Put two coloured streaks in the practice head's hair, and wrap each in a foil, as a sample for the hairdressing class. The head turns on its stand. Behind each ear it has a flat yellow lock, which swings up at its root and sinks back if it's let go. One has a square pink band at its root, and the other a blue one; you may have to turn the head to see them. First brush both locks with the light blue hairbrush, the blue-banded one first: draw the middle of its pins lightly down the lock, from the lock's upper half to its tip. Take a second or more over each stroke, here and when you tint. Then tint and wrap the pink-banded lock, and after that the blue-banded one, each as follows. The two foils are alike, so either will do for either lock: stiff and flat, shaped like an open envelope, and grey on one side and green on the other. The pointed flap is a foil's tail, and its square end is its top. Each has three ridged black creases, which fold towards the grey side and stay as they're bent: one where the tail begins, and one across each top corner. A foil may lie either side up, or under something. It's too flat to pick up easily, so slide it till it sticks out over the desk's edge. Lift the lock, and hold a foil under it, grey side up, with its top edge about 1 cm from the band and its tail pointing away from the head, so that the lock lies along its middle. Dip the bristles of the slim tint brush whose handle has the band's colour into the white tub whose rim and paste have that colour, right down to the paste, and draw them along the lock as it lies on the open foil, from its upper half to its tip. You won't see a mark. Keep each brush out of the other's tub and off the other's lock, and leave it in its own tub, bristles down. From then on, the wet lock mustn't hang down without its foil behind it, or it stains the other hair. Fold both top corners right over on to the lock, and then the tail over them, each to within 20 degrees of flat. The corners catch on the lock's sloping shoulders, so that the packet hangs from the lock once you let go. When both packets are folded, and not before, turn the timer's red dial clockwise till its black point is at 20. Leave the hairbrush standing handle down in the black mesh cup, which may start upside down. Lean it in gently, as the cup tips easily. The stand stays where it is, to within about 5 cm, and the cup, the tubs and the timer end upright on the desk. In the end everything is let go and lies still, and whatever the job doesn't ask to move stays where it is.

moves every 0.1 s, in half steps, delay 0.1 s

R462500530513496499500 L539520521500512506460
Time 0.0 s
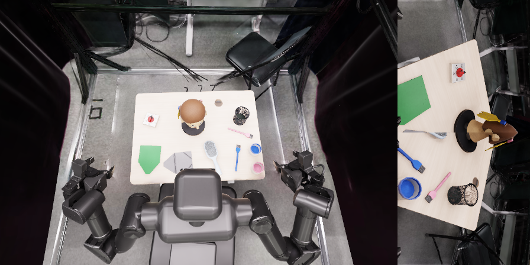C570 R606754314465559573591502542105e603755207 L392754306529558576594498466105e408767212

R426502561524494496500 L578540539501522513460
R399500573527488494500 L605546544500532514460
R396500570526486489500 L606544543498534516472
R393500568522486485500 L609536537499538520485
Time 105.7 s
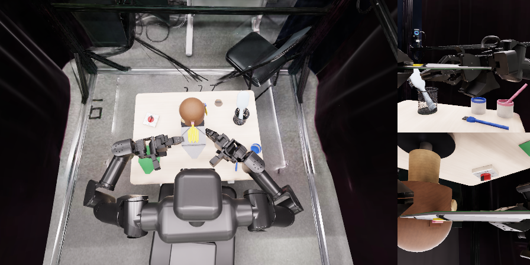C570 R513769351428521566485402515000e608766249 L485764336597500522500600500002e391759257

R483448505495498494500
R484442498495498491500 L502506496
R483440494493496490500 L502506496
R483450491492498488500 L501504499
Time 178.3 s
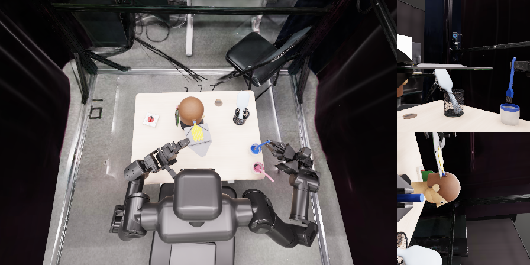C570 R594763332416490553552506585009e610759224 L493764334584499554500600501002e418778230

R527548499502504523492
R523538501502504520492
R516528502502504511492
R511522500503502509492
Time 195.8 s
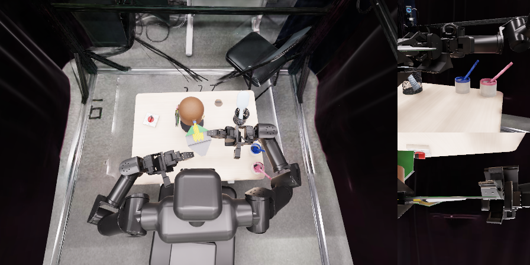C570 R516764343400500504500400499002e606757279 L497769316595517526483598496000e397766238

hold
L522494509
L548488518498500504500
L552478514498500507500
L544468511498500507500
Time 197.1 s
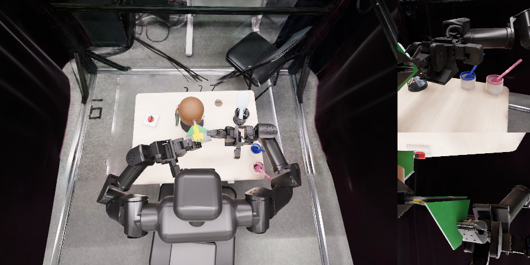C570 R516764343400500504500400499002e606757279 L507752325587542524460591489000e403768262

L490488548497500511500
L490494551498500510500
L489510549498500510500
L487518545498500507500
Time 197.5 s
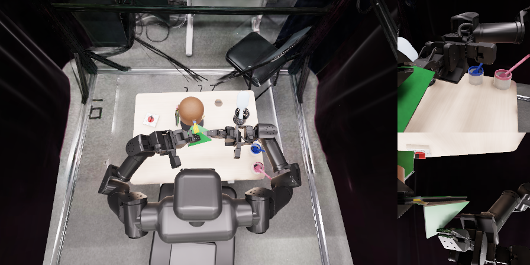C570 R516764343400500504500400499002e606757279 L505750334584549523452587488000e405765272

L489526535497498506500
L492524527497498506500
L495522515
L498522510498500504500
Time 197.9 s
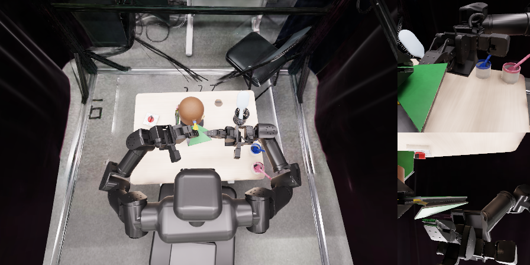C570 R516764343400500504500400499002e606757279 L504754340582553523449585486000e405763276

L500524506498500504500
L498522504498500504500
L499514501
L499508501
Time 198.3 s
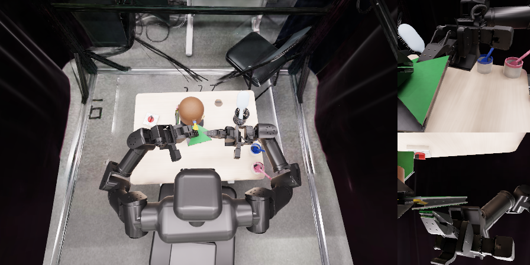C570 R516764343400500504500400499002e606757279 L503757341581555523447584486000e405763276

L499498501
L499492501
L499494501
L500496500
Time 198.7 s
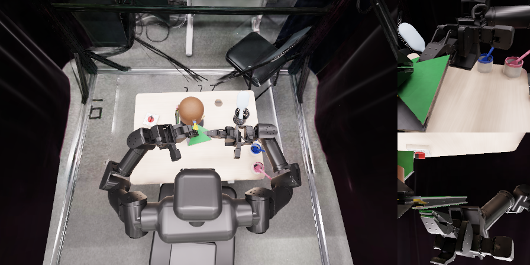C570 R516764343400500504500400499002e606757279 L503757341580555522447583485000e405763276

hold
hold
L482476495
L461452490
R498516504500500489533 L437440491503500503500
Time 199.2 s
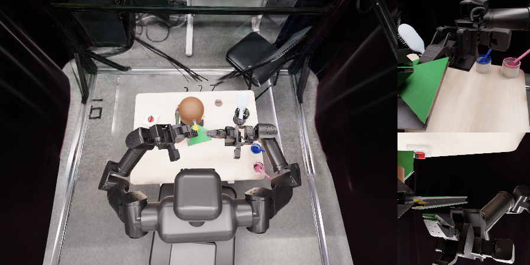C570 R516764343400500504500400499002e607756280 L500752340580555522447583485000e403760276

R498530507501500477533 L424440486501500504500
R498532510499500473525 L418484509501504521536
R498532510498500474508 L416528533502508537536
R498530513498500474500 L416552554497510541528
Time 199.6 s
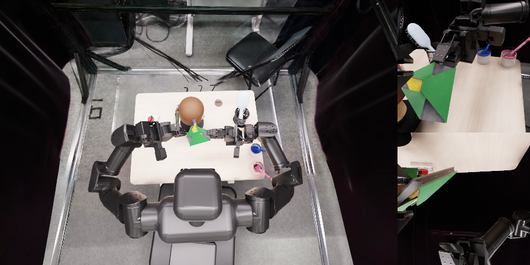C570 R515770345402517505483402500033e607754282 L483749341572567519434574488026e396753278

R497530514499500473500 L419558563496512542510
R495528518499500473500 L420558570497512541500
R495528521498498474500 L423556570497512538500
R502524523499500479500 L423554573496512537500e519440561
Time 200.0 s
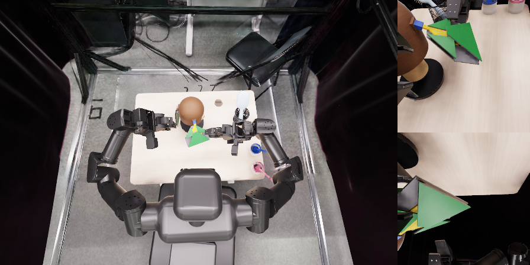C570 R515776348407536503464407501035e607751286 L466761353550586512414551495036e398743289

R511520523499500482500 L423554573496514534500e528434565
R526508519500500489500 L419556574496514534500
R542502518 L421558571496514534500
R543482514 L429554562499512528500
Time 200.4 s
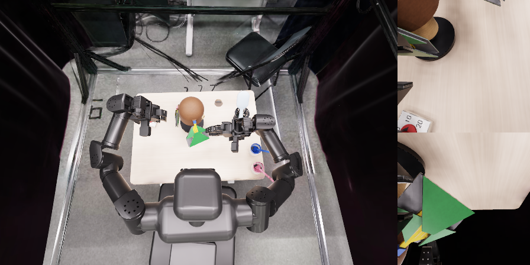C570 R518778351410543503457410500035e607748289 L453771366532595506405531505036e405733300

R535464514 L435548550499510523500e551404554
R527450511 L448540535497508517500e527378538
R524448508 L438534531498510521500e525380529
R514470503 L426538529499510523500e535404525
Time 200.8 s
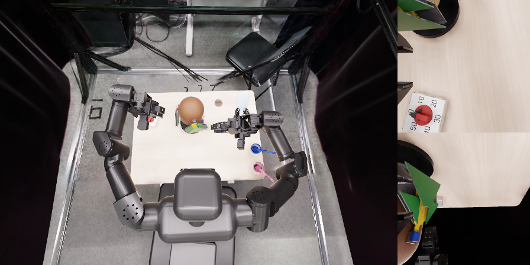C570 R524770353410543503457410501035e609744290 L447779374522597505403521512036e415721309

R504492502 L417538531501510524500e539426521
L416540530501510524500e539448518
L421542530502512523500e538468514
L424550525504516524500e525490509
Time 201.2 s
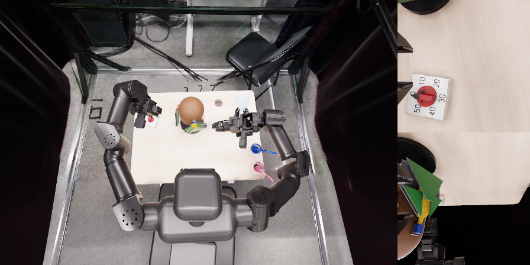C570 R525767353410543504457410501035e611742290 L438786379512599504402512518036e420711313

L433558516504516524500
L466538505500510514500
L492514497
hold
